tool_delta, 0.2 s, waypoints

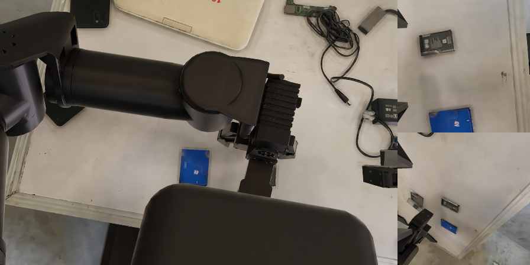R 307 729 91, -75 64 14, -64 -66 -39, 75. L 125 798 133, 3 100 -2, -97 4 23, 88. Camera 853, 3 98 19, 100 -3 0

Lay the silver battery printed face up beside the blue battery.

R500500500500500500501 L471530494502498509501
